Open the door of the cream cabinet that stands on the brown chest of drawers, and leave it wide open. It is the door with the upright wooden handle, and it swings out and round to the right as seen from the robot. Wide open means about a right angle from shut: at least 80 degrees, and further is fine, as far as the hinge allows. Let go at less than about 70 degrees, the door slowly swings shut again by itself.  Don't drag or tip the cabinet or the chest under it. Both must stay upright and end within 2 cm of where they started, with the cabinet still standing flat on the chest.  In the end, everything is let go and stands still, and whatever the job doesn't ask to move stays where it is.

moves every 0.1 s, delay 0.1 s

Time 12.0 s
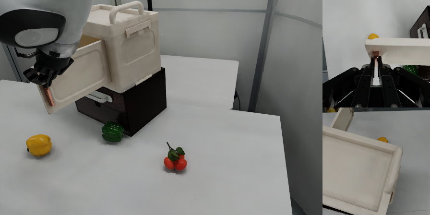C534 R415578401448577537557500582009e370531288

R509501500
R508501500
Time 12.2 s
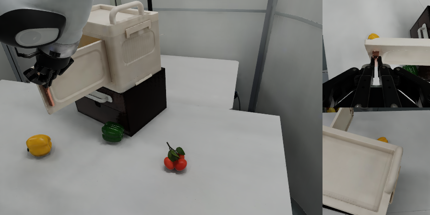C534 R416578400448577537557500582009e370531288

R508501500
R506501501
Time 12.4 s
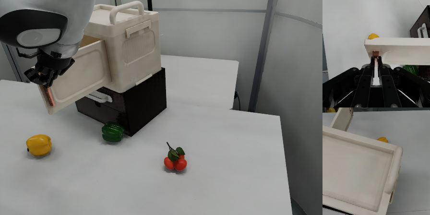C534 R416578400447577537557500582009e370531289

R505501501
R503501502
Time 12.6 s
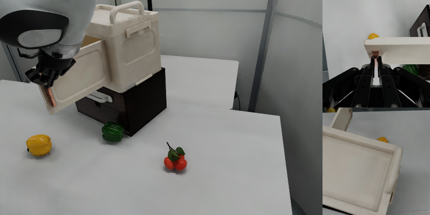C534 R417578400447576537558500582009e371531289

R502501503
R501501503
